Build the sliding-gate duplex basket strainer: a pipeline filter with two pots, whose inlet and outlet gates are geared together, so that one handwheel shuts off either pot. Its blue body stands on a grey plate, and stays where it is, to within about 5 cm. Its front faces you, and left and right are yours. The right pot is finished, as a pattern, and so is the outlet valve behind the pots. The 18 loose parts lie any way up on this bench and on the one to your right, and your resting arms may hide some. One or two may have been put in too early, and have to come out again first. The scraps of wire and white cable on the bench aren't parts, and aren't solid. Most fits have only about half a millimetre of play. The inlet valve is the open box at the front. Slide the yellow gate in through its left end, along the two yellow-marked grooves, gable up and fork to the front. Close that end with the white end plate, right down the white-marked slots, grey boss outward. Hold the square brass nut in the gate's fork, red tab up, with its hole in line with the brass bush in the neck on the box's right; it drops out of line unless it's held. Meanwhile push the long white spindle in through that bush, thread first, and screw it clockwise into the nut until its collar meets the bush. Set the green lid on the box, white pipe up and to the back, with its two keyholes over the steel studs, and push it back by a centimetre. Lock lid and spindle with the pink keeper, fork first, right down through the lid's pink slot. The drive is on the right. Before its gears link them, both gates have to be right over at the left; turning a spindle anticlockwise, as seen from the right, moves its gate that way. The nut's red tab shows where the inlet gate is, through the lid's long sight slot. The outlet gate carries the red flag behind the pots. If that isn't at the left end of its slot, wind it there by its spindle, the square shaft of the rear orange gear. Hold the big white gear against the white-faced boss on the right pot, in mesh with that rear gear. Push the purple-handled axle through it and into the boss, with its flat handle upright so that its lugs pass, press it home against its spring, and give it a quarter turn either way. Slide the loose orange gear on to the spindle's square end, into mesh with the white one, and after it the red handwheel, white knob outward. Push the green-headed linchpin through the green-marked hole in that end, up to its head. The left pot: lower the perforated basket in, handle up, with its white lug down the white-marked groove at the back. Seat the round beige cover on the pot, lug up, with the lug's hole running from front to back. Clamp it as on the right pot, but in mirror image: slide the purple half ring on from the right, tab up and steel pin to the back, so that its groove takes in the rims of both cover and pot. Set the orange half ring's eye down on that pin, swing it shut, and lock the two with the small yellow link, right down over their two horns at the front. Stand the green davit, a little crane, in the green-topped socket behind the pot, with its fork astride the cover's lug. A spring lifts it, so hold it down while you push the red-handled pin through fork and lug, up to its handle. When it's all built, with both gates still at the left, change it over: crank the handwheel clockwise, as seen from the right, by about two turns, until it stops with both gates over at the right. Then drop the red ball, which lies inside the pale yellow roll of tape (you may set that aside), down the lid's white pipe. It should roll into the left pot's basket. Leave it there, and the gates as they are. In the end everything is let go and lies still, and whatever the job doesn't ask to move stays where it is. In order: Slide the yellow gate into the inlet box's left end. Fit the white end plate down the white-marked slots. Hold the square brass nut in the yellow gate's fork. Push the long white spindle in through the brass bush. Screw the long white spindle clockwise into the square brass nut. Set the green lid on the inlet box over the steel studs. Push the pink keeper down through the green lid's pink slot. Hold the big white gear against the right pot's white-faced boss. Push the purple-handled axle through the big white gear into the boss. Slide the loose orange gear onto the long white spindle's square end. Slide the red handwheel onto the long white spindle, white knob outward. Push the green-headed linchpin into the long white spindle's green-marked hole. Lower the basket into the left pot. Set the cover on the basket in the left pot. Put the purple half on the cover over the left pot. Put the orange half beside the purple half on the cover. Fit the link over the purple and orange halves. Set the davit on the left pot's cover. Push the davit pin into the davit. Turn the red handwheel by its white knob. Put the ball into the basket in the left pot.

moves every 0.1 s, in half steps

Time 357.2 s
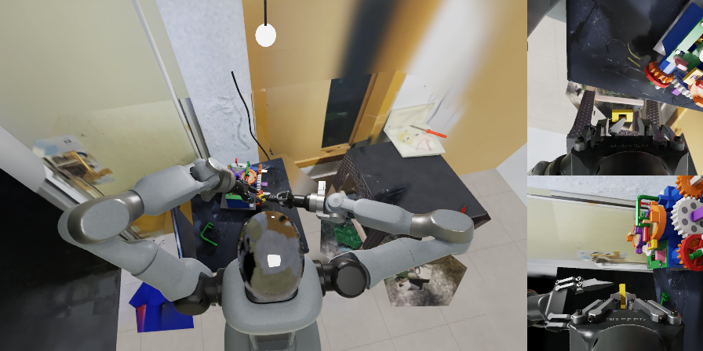C557 R490749386406523526524597500008e635699327 L489746385555582516459510590046e400635310

L510516501
L508514501
L508514501
L508514501
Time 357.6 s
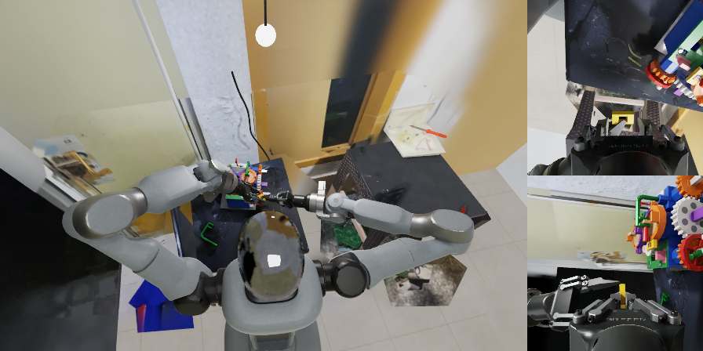C557 R490749386406523526524597500008e635699327 L491748385555582516459510591046e401635313

L504510500
L502506500
L502504500
L502504500500500500472
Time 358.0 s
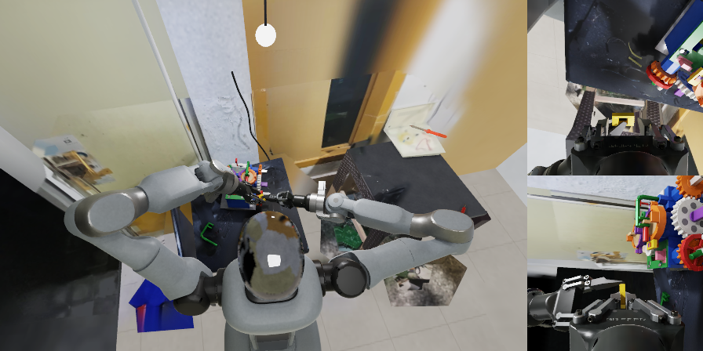C557 R490749386406523526524597500008e635699327 L492749385555582516459510590042e402635314

L502502500500500500472
L502504498500500500481
L500504500500500500486
L500502498500500500486
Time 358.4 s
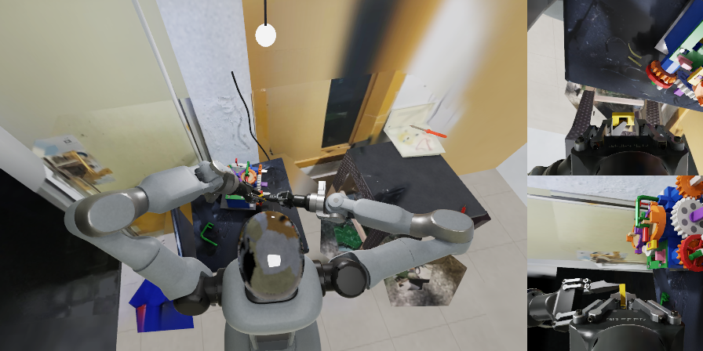C557 R491749386406523526524597500008e635699327 L492749386555582516459510590033e402635314

L500502498500500500486
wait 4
R500498500500500500515
R500498500500500500515
R500500500500500500511
hold
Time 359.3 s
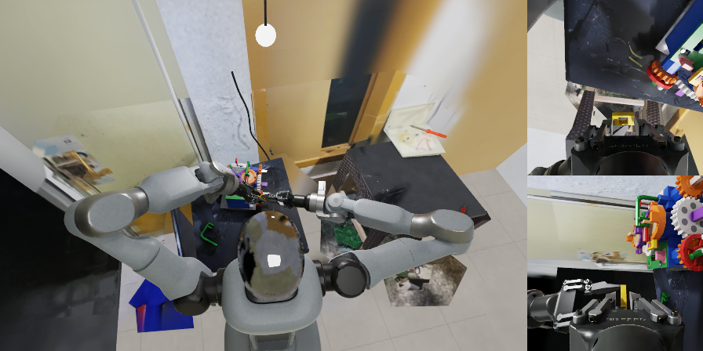C557 R491749386406523526524597500021e636699326 L492749385555582516459510590033e402635314

hold
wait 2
R512498497
R521494494
R551468488
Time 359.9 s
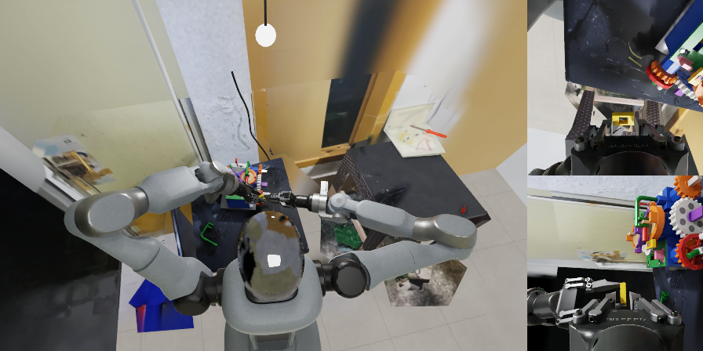C557 R494748385406524525524597499021e637701321 L492749385555582516459510590033e402635314

R576444481
R552454494
R515478504
hold
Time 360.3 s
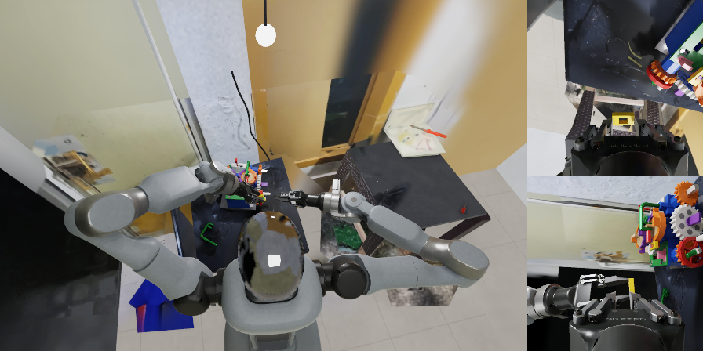C557 R502741383406523526524597500021e640709305 L492749385555582516459510590033e402635314

hold
hold
R523506511496506500500e501514478
R566518529488514503500e501540439
R581524535486516504500e498546430
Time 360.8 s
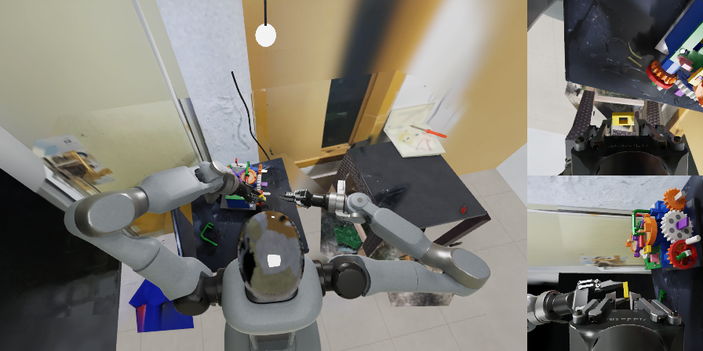C557 R509743386407524529523597494021e640713299 L492749385555582516459510590033e402635314

R547512523492510503500e498526462
R513502509
hold
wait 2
L499500508500498500490e502500504
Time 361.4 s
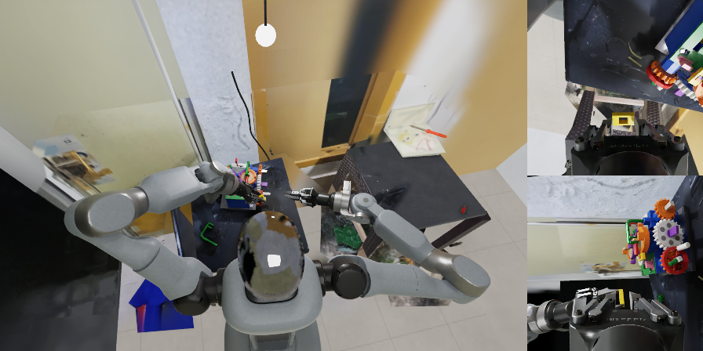C557 R513744388408523531522597491021e640715295 L492749385555582516458510590033e402635314

L495500531500488500490e503502510
L489502558502474498490e502504516
L479504579502462498490e500506520
L464510591500454500490e503508526
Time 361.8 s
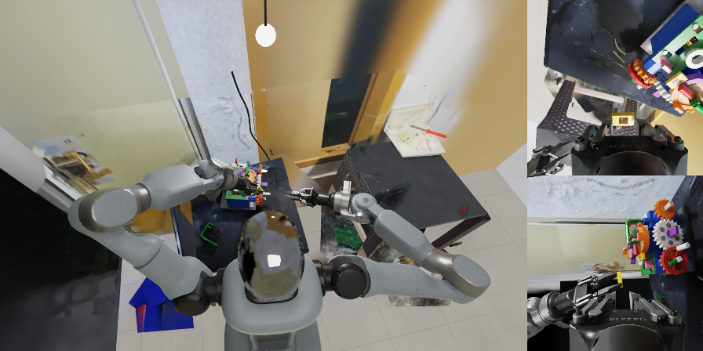C557 R513744388408523531522597491021e640715295 L488750399551581529439510579033e402636318

L446516595498448504490e503510528
L430524589497442506490e503512530
L418532574493442509490e504512532
L409542553487444512490e504514534
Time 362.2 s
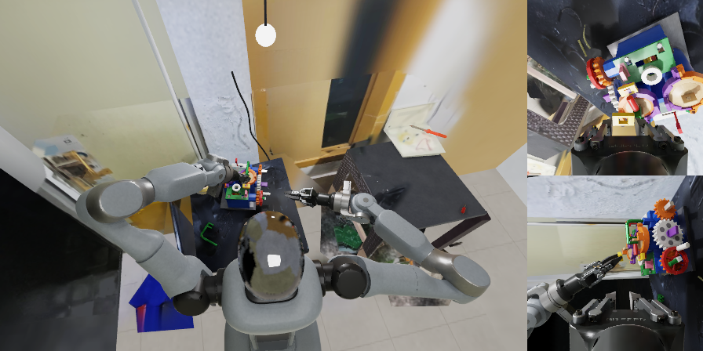C557 R513744388408523531522597491021e640715295 L472757415531585543411509546033e403638324

L405544533485446514490e504514532
L411544512483452514490e503514530
L421540497481460512490e503514526
L436534487483468512490e503512522
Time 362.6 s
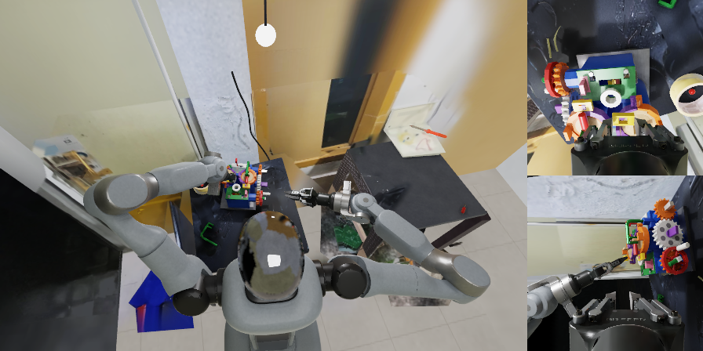C557 R513744388408523531522597491021e640715295 L453766417508592538401503512033e403641330

L454524487487476510490e502508516
L477514489491486505490e501506510
L492502497e500502504
hold
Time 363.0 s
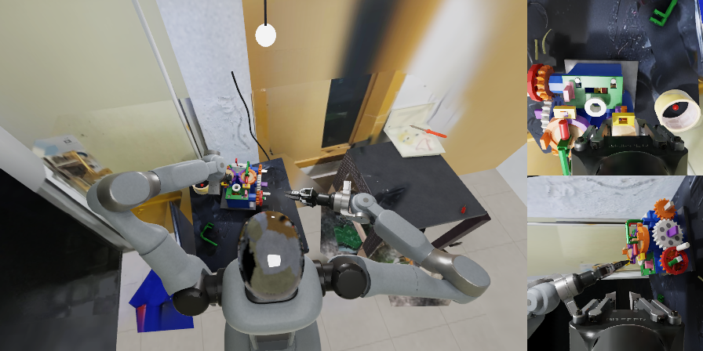C557 R513744388408523531522597491021e640715295 L448769415501594533400500503033e404642332

hold
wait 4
L502502500500498502490
L504504498500494504490
L504508498
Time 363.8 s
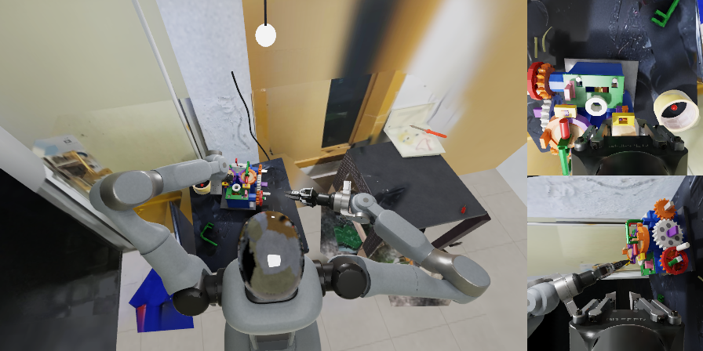C557 R513744388408523531522597491021e640715295 L449769415499594534400499501033e406641333

L502514496
L500516496
L500516496
L500512498
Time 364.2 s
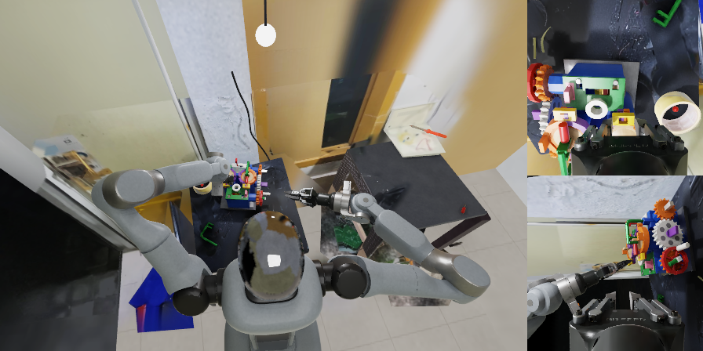C557 R513744388408523531522597491021e640715295 L449770415499594534400498500033e406642334

L498510498
L498510498
L500510498
L500510498
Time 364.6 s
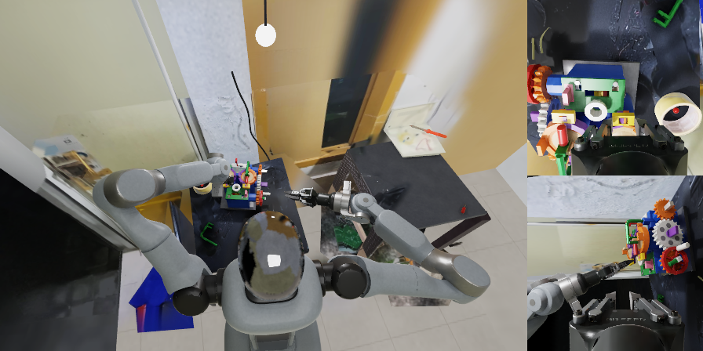C557 R513744388408523531522597491021e640715295 L449772415499594534400498500033e406642335

L500508498
L500506498
L498504498
L498504498
L500504498
L500504496
L498504496
L498504496
L500500500
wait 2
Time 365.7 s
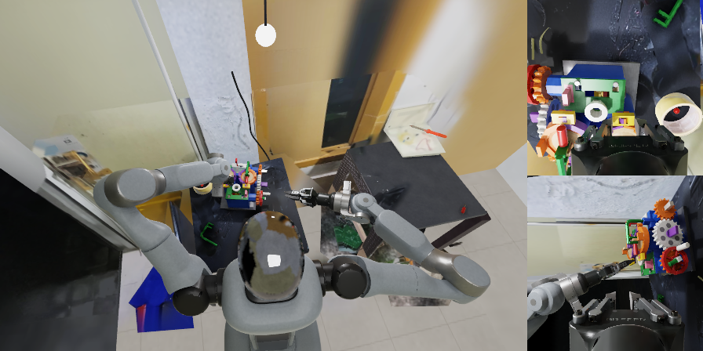C557 R513744388408523531522597491021e640715295 L449772415499594534400498501033e406643335

hold
hold
L500500500500500500514
L500500500500500500512
L500500500500500500509
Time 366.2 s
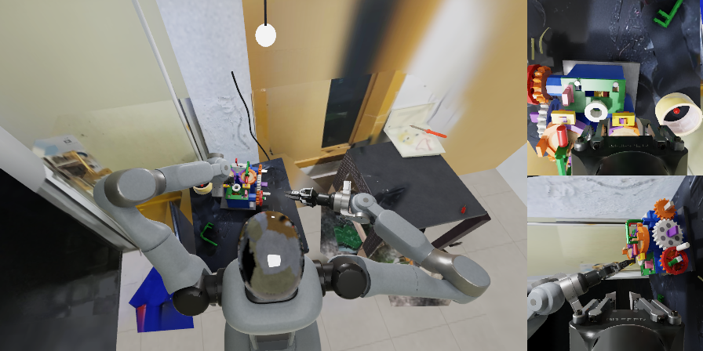C557 R513744388408523531522597491021e640715295 L449772415499594533400498501043e406643335

hold
hold
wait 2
R487504495507496493500 L499486494
R475506491513492488500 L501474490
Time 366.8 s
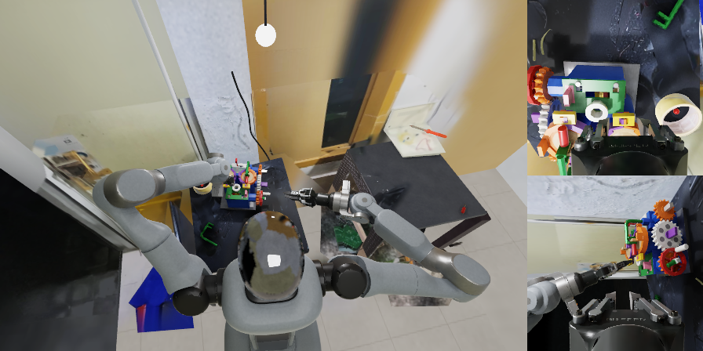C557 R512745387408525530525597495021e640714298 L449771414499594533400498500044e406642333

R454512481518486486500 L500452486
R441520477522484481500 L502440480
R436526471522482481500 L505440469499490492478
R434528469520482484500 L505448457494478485478
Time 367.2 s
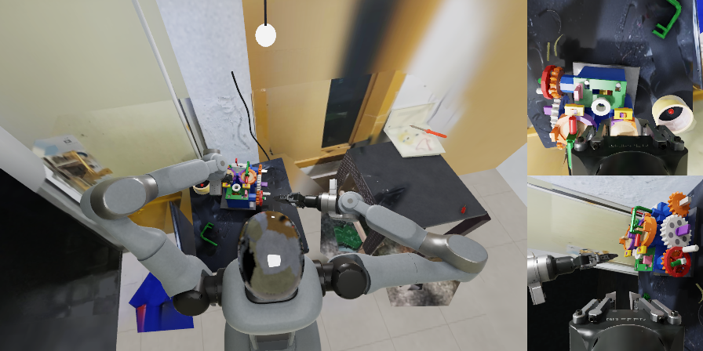C557 R502749385409532526535593511021e640706309 L450761410500595532400501497038e404638325

R453526477513488486500 L502462466495482489485
R453526475513488488500 L499466474495484491500
R445532478517488486500 L500466468492480487500
R444532472513488486500 L499464474494482487500
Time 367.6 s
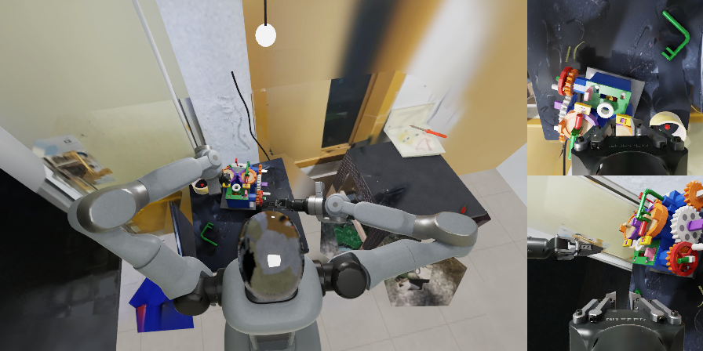C557 R492755381410538523543587525021e636698324 L451754403505596527402511482023e402636317

R444532472513488486500 L499468476495482489500
R442536472517488486500 L499468474494480487500
R442536470517486486500 L499468476494482487500
R442538470513486486500 L497472478494480487500
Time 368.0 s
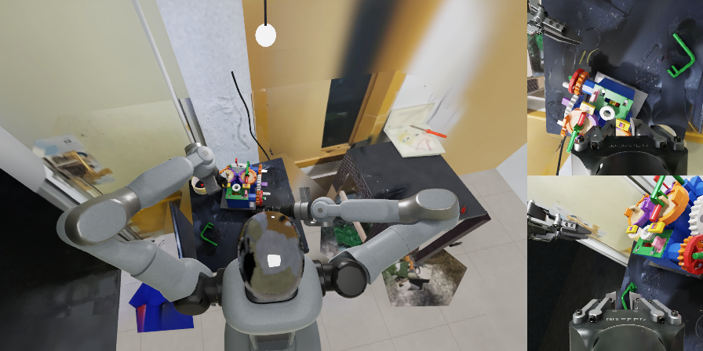C557 R481762377413544520549579538021e627691342 L451747397511596524407519468023e399635309

R441538475515488486500 L498472480494480487500
R445538476515488488500 L498472484495480489500
R445538474515488488500 L498472486495480489500
R445542478515490486500 L498474486494480487500e483508476
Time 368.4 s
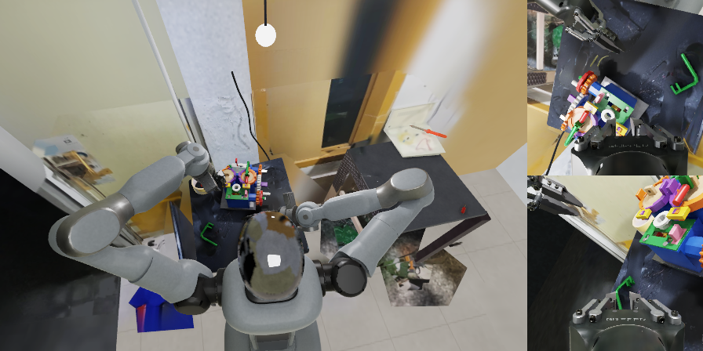C557 R468771372416551519553568552021e611688361 L452742392518596521416526452023e397635303

R445538476515488486500 L497476488494480487500
R445538478515488488500 L497478488494480487500
R443540480515488488500 L497478490494480487500
R445542480515488486500 L497478490494480487500
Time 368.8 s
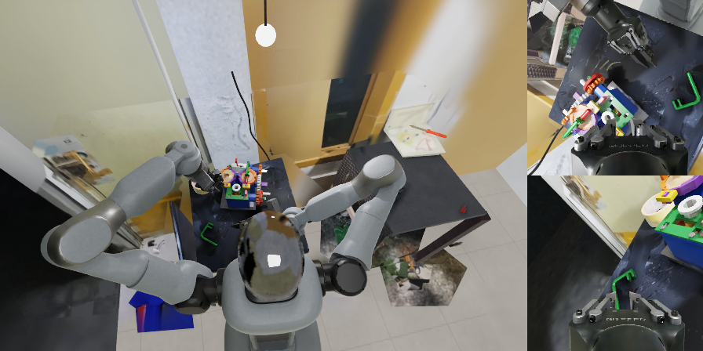C557 R457779368420557518554556563021e592688375 L452737390525595519428532439023e394637298

R446540482517488486500 L497480492494480487500
R445542480517488486500 L497480492492478487500
R447540480515490488500 L497482492492480487500
R448540482517488488500 L497482494494480487500
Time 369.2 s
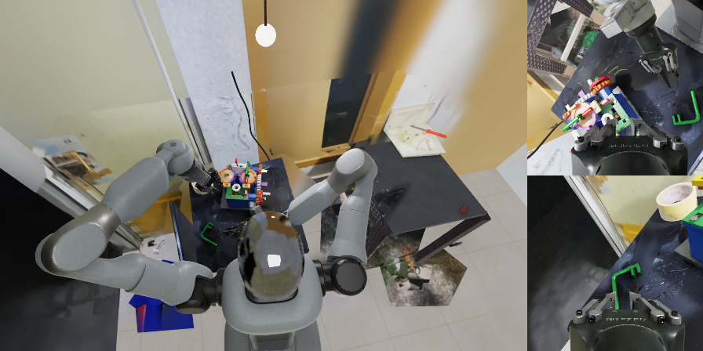C557 R447788364424563519553543573021e572690383 L452734388532593518441535427023e391638295

R448544482518486486500 L497484492494476485500
R456536487517490486500e436542517 L497486494494480487500
R462532488515490488500e457552513 L497490492493484489500
R466528488511492491500 L497492494495484489500
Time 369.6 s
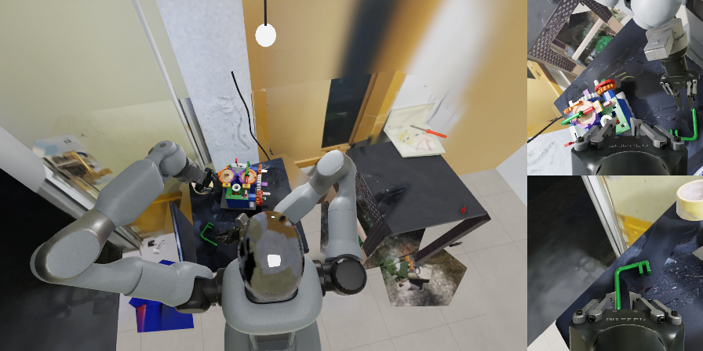C557 R439796361429567520550528582021e558696386 L452731387539590519456536418023e389640291

R473526491511492491500 L498492498497486490500
R477520493509494493500e480544504 L500494496495488493500
R486514498506496495500e505554506 L500494496497492494500
R492504499 L498492496495484489500
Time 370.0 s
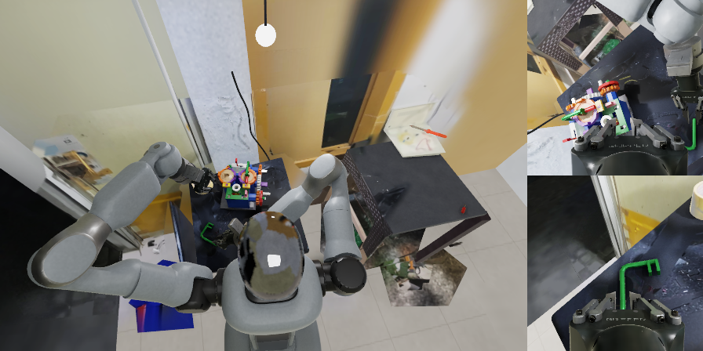C557 R435800359431570521547522585021e553703387 L452730386543588520466536413023e387641289

R499498506 L499490492492474483500
R500498504e514524500 L499490490490472481500
Re516530500 L501492490490472479500
L498496496495482489500
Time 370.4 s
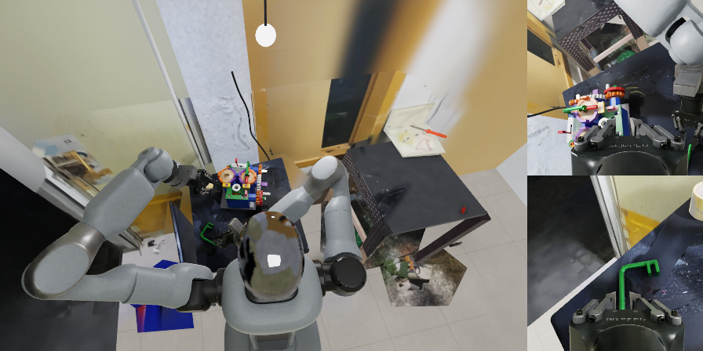C557 R435800360431570521548522585021e555706387 L451728385550584523489533406023e384644284

L499498494495482489500
L501494492492474481500
L501498488490472479500
Re508516499 L501498488490472481500
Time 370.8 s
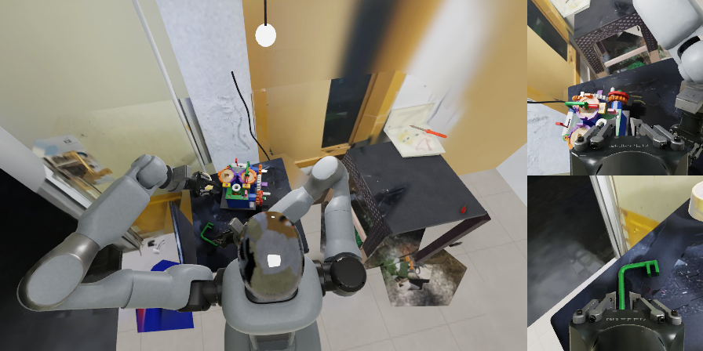C557 R435800360431570521548521585021e556707387 L451727384555578528511527404023e382647280

Re510518499 L501500490495484489500
L501502494
hold
hold
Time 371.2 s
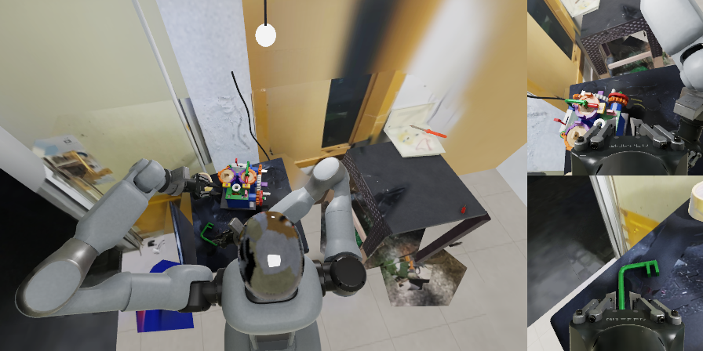C557 R435800360431570521548522585021e556709387 L451727383557577530516525404023e381648277

hold
R482520504500500502500
R463542508500498504500
R463546508
R469536512
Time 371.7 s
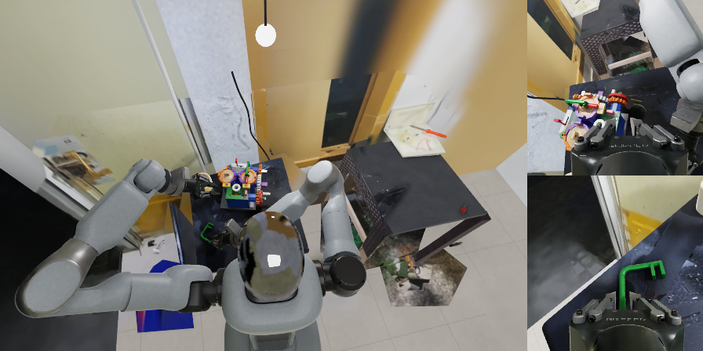C557 R429806362430568521547522586021e552714387 L452727383557577530516525405023e381648277

R477522507
R484516504
R490510501
R494506501
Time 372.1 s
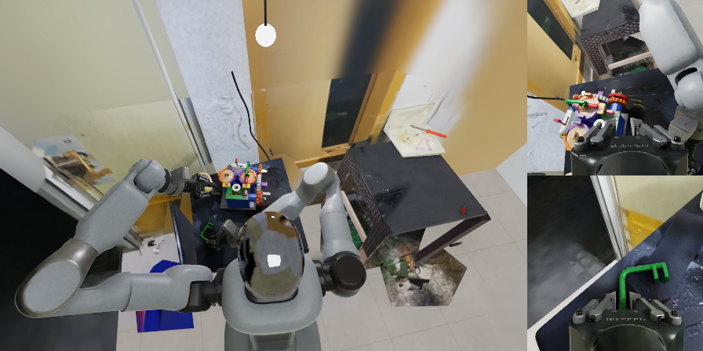C557 R426809363430568521547522585021e549716387 L452727383557577530516525405023e381649277

R496504500
R498504500
R498504500500500500480
R500504498500500500480
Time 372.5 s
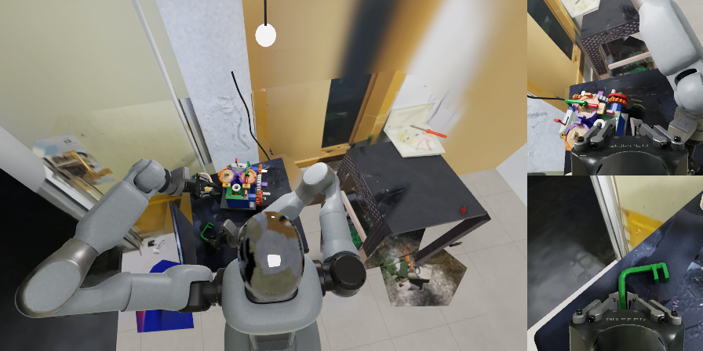C557 R426809363430568521547522585011e549716387 L452727383557577530516525405023e381649277

R500502498500500500489
R500502498500500500492
R500502498500500500492
R500502498500500500492
R500492498
R500484498
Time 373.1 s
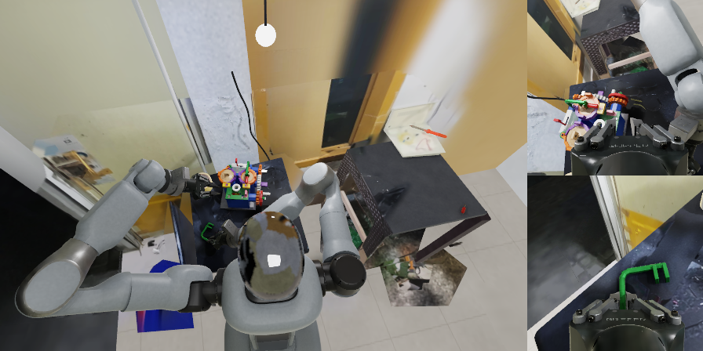C557 R426809362430568521547522585010e549715387 L452727383557577530516525405023e381649277

R498440500
R498404502
R494382503
R498386500
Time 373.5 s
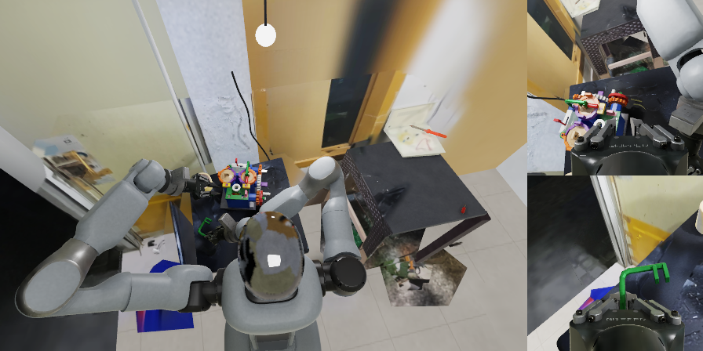C557 R426791362430569521548523585010e552706387 L452727383557577530516525405023e381649277

R496386502
R496386502
R496428502e518482498
R496472502e508504501
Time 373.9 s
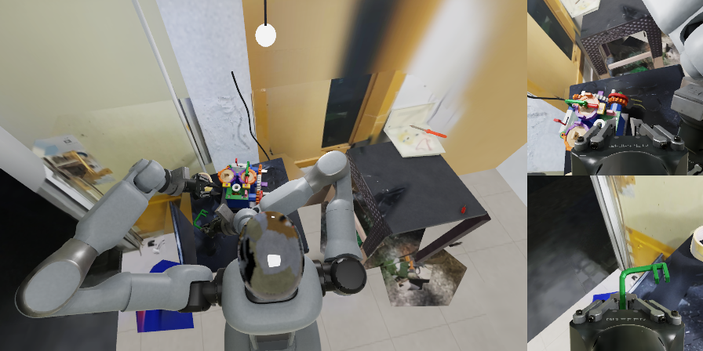C557 R426774363430568521547522585010e556698386 L452727383557577530516525405023e381649277

hold
hold
hold
R502500502e500498500
R505502511506500499492e502498500
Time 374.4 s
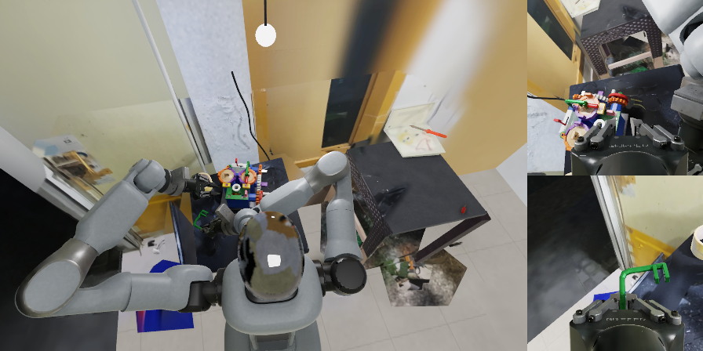C557 R426774363430568521547522586010e557699386 L452727383557577530516525405023e381649277

R509506525512500499492e506500499
R514510537518500496492e510500499
R522514548522500495492e514502498
R526514555526500495492e518502500
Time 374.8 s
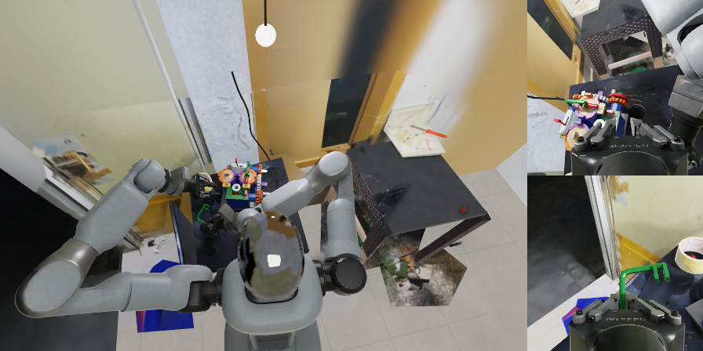C557 R429776372431565531547508588010e558699386 L452727383557577530516525405023e381649277

R533514563530500495492e522504499
R534512567534498494492e524504499
R538510570536498494492e524504497
R542504572538500494492e526504497
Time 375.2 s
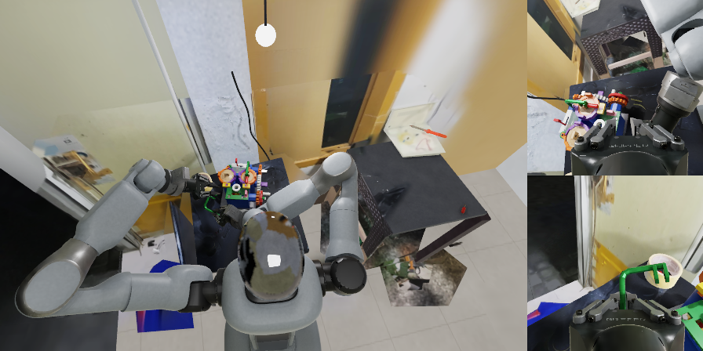C557 R435776386432557546546483587010e563700386 L452727383557577530516525405023e381649277

R544500571541500493492e526506497
R544494567543498493492e528506497
R545490561543496493492e530506497
R545482555544496495492e532504494
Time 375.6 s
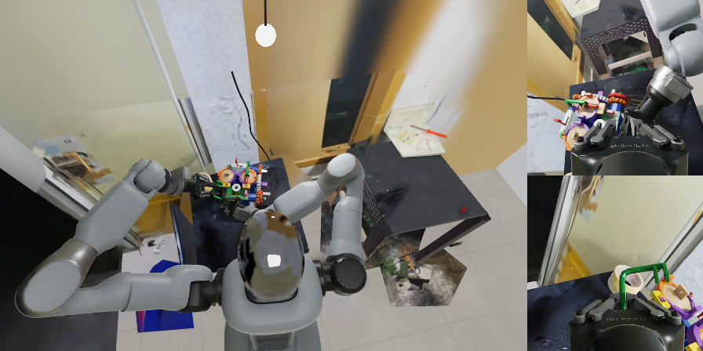C557 R443773400433541561542453578010e569701385 L452727383557577530516525405023e381649277

R544478547544496495492e530506495
R543474537546496495492e530506495
R541468527546494497492e529506493
R538468514542492497492e531506492
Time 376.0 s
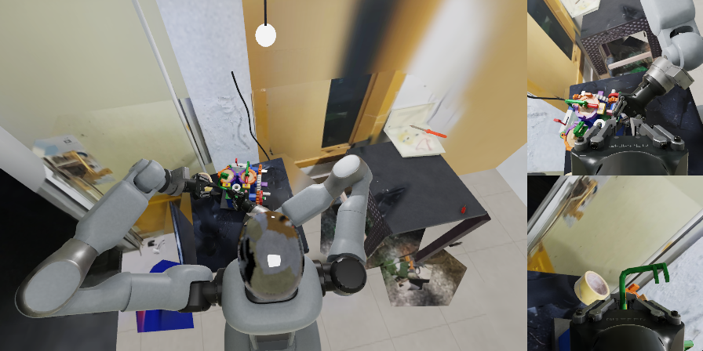C557 R451764407430519569538429559010e575702384 L452727383557577530516525405023e381649277

R537466506540494497492e529506493
R534464496540492499492e527506493
R530464484538490500492e527506493
R530468480536492500492e525506491
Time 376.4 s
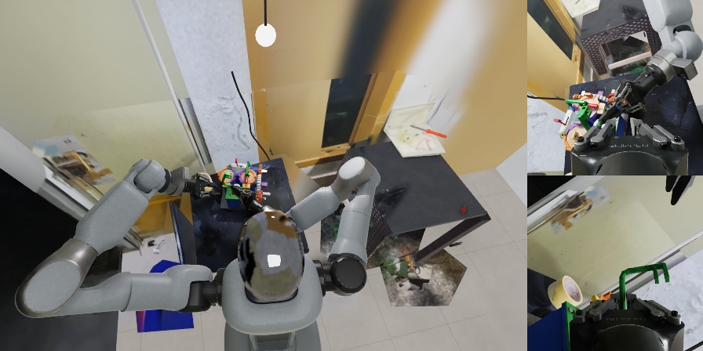C557 R456756406426501567535415540010e580703382 L452727383557577530516525405023e381649277

R527468471532490502492e523506493
R524470467530490503492e523506491
R524472465529492503492e521506494
R520478463523492503492e517506494
